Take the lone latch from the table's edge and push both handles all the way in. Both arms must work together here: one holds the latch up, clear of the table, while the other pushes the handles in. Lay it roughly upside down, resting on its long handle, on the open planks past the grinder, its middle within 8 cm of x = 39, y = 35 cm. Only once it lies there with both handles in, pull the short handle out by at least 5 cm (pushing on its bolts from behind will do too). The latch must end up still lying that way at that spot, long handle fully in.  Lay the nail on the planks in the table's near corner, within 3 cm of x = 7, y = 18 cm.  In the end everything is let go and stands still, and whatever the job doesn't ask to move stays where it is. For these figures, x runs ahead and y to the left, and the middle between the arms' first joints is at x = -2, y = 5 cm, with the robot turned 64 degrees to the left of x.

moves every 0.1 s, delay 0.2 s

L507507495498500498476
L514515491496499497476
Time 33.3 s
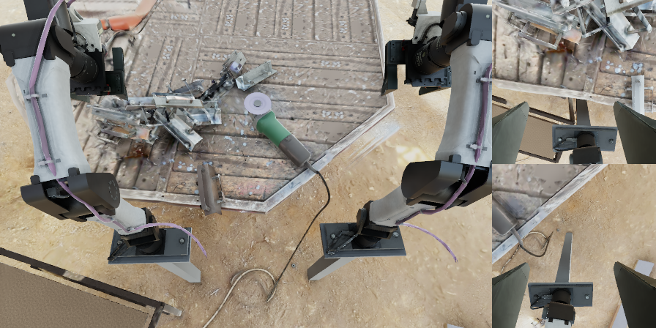C563 R589638367498588548600501501087 L415637367497587550600501505087

L521522485495498495487
L527522482496498493500
L528520480496497493500
L529522481496496492500
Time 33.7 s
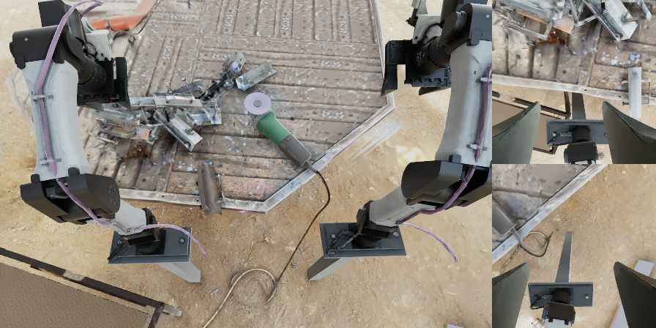C563 R589638367498588548600501501087 L419644364500590543600498504063

L529524482496496492500
L529524482495495492500
L530523481495495491500
L531524482495495491500
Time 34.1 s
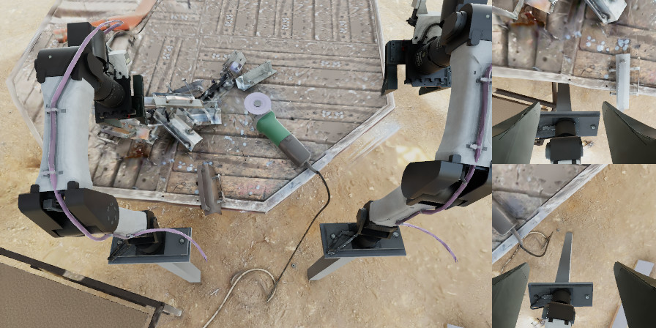C563 R589638367498588548600501501087 L428653358505593537599492506063

L531523482495496490500
L532524481495496490500
L532524481494495490500
L532524481494495490500
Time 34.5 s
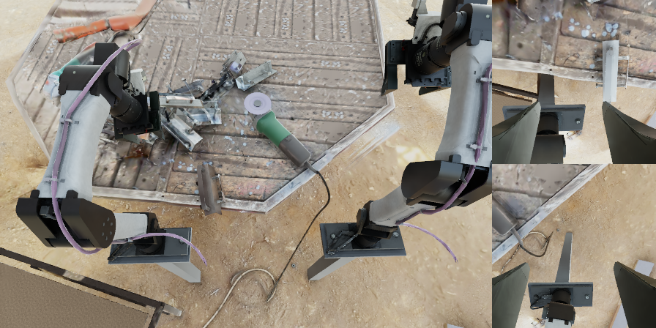C563 R589638367498588548600501501087 L436661353510595531599487509063

L532524481494495490500
L532525481494495490500
L531524481493495490500
L529528485494496491500
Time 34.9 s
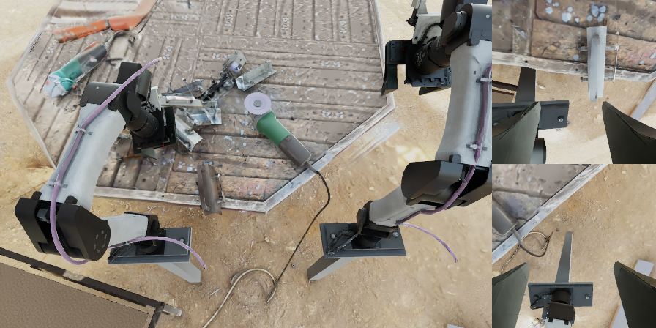C563 R589638367498588548600501501087 L446672346517596524597480513063

L527531489495496492500
L524530491496496493500
L517519492496497494500
L513516496497497496500
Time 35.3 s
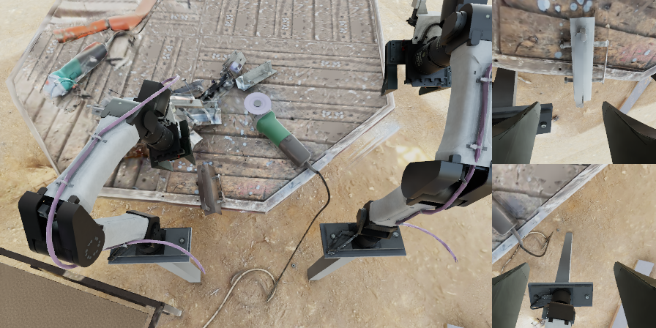C563 R589638367498588548600501501087 L454683343523595519595474516063

L511516500499498497500
L510518500498499498500
L508517498498499498500
L507514499
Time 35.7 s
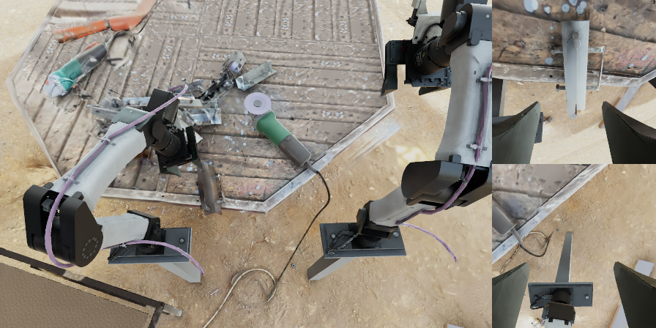C563 R589638367498588548600501501087 L458689343525595519594472518063

L506511498
L506510499
L506510498
L506510498
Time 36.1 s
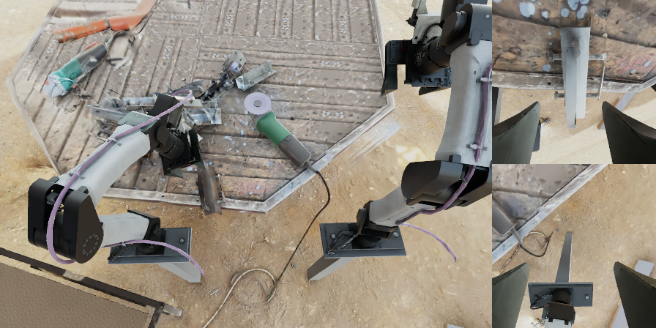C563 R589638367498588548600501501087 L459693344525595519594471519063

L506509498
L505507498
L503504498
L503503498
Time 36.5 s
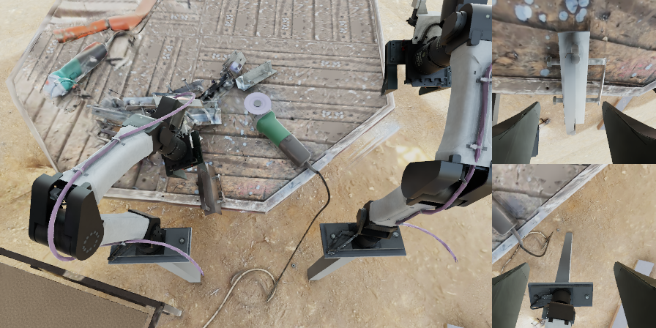C563 R589638367498588548600501501087 L460695344526595519594471519063

L503502498
L503502498
L503502498
L502502498
L502501499
hold
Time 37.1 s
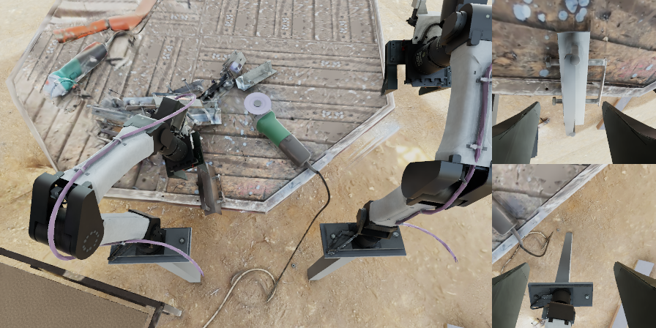C563 R589638367498588548600501501087 L460696344526595518594471519063

hold
hold
hold
L502504498
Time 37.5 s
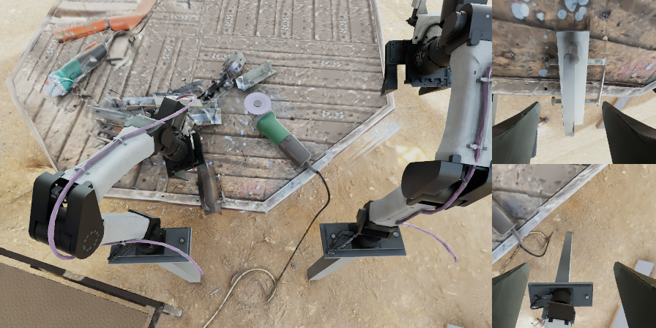C563 R589638367498588548600501501087 L461696344526595518594471519063

L504509496
L506516492498500499500
L507519491
L505515493
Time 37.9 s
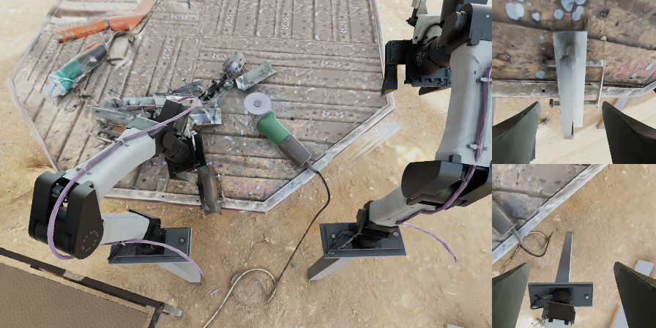C563 R589638367498588548600501501087 L462698343527595518593470518063

L505513494
L504512497
L503512497
L501509497
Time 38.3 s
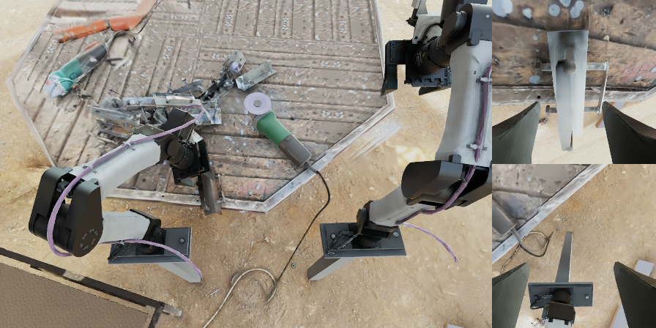C563 R589638367498588548600501501087 L464704341528594517593469518063

L501507498
L501507500
L501509500
L500509499
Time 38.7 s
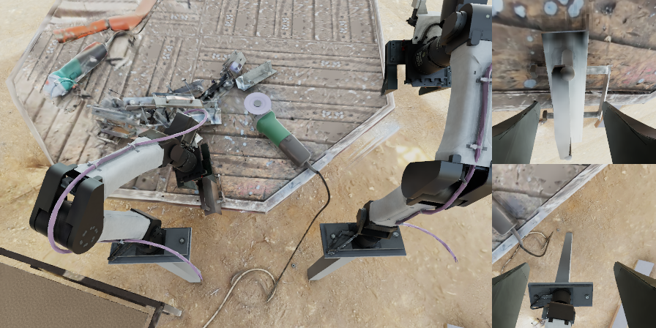C563 R589638367498588548600501501087 L466707340529594517593468519063

L499509499
L498506500
L498504501
L498502501
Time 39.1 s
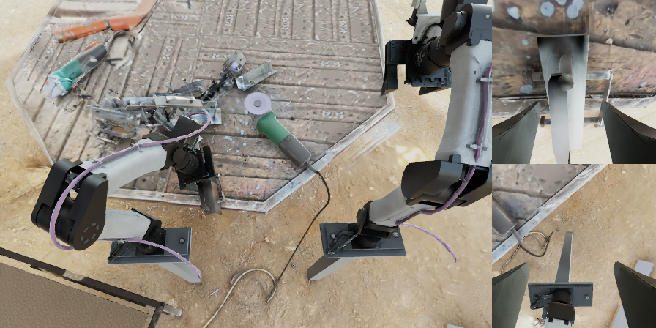C563 R589638367498588548600501501087 L467709340529594516593468519063

L497501501
L497501501
L497501501
L497501501
L498500501
hold
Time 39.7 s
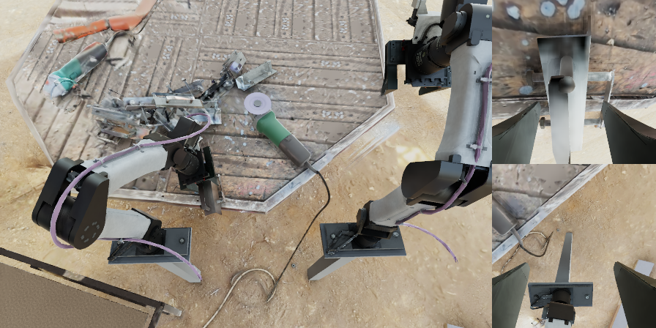C563 R589638367498588548600501501087 L467710340529594516593468519063

hold
hold
hold
hold
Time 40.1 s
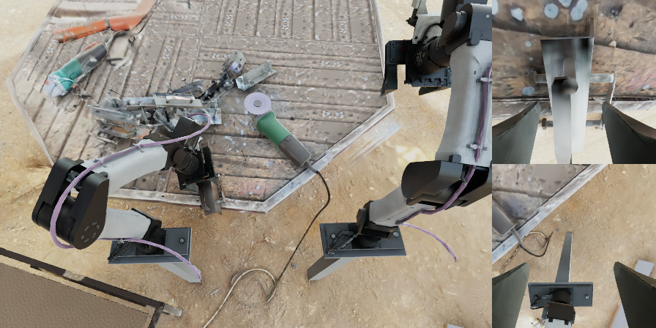C563 R589638367498588548600501501087 L466710340528595517593469519063

L500500500500500500460
L500499500500500500460
L500499500500500500460
L501499500500500499467
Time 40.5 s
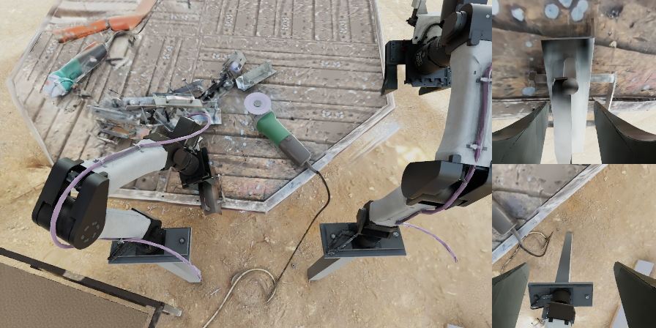C563 R589638367498588548600501501087 L466710340528595517593469520040

L501499500500500499467
L501499500500500499467
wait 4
R490501498 L500492501
R481501495501499501500 L501484501501500497490
R468502491502499501500 L503473503502500494490
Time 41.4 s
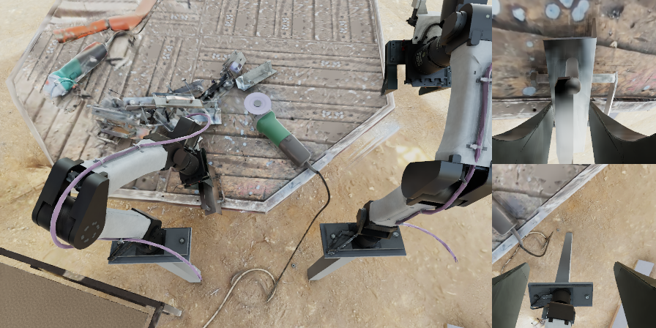C563 R589638368498588548600501502087 L466710340527595517593470520034

R462500488504500501500 L508462509504501490490
R464498487505501501500 L512457514505500488490
R466499488504503501500 L519454521507501483490
R465501489503504502500 L522455522507502480490
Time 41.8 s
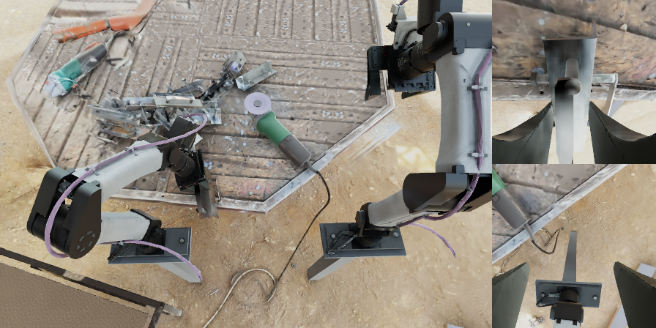C563 R578639365493587548600503508087 L464706337527595514593470522034

R467502490503504502500 L521458520506502479490
R467501490504504502500 L523460519507503478490
R466500489504504501500 L524462520507503476490
R469500490504505501500 L524463521508503477490
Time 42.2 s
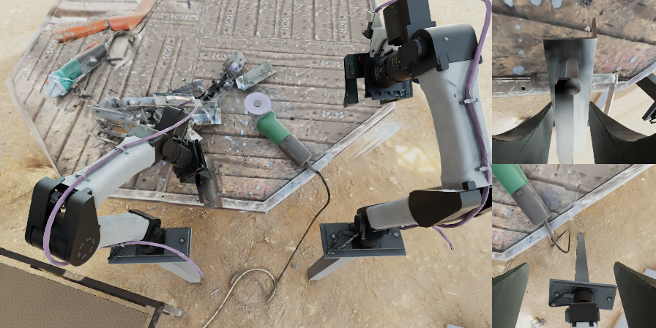C563 R565640361490586550599504512087 L467698341539590518588458522034

R469501491504506501500 L524463520507503476490
R467501491505506502500 L525462520507504475490
R469500492505505502500 L523463518506503476490
R469500492505505502500 L523465516505503476490
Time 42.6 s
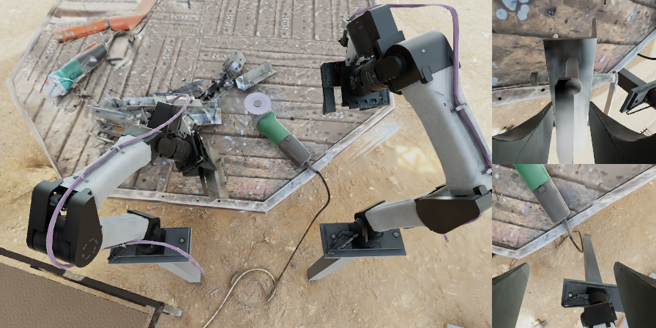C563 R552641357488585551599505515087 L471693346553581523579442520034

R467501493505505502500 L523466515504503475490
R468503495504505501500 L521469513502503477490
R467504497504506501500 L519473508499503477490
R464503497504505501500 L519474508499504476490
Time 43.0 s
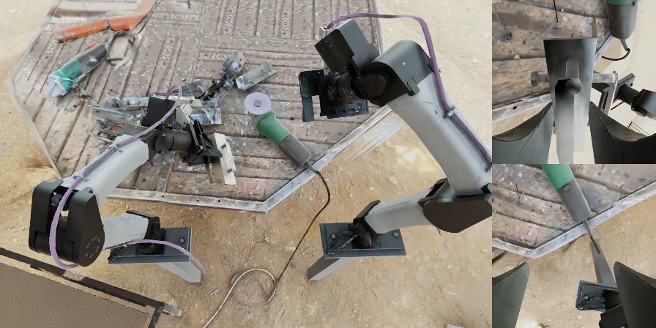C563 R540641352485583554598506518087 L476685353567567531567427512034

R466500497505505502500 L518475507498503477490
R464498498506504503500 L517475505497504477490
R462497498507504504500 L517474505497504477490
R464496498506504504500 L515475505497504478490
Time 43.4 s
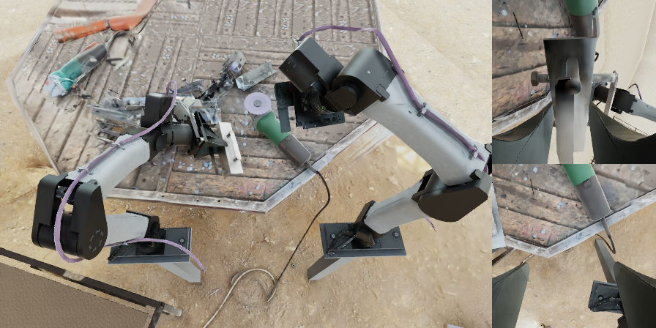C563 R528644348485583554598505519087 L481680358578552534553415507034

R464502499506504504500 L514475504496504478490
R465505501506504504500 L513477504496504479490
R468508501505503503500 L512478503495504481490
R479506502504504501500 L508484499493505486490
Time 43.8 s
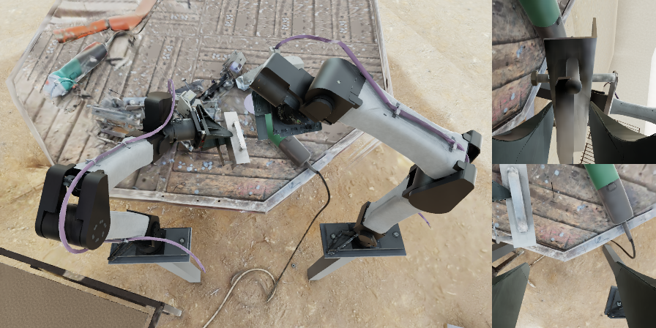C563 R515646346482581556598507521087 L486675363587533536535406501034

R483506503504503501500 L507486498493505488490
R485506503504503502500 L506487499496505489490
R485507503504502501500 L506486500497504489490
R488510502503502499500 L506489499497504491490
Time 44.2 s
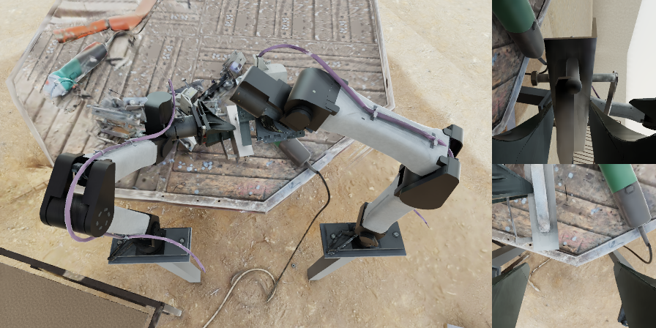C563 R508649345482580557598507521087 L488671365591523536524403502034

R490511502502502499500 L505491499496504492490
R492510502502502499500 L504491499497504493490
R493509502502502499500 L504491499498503494490
R493509502502502499500 L504492499498503494490
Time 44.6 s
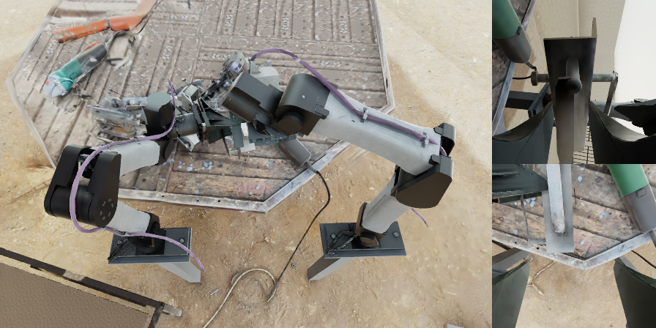C563 R503651345480578559597509521087 L489669367592514536515401501034

R493509502502502499500 L504492500499503495490
R494508502502502499500 L504494499498504496490
R496506501502502499500 L504494498499504497490
R498505502502502499500 L503493497500504497490
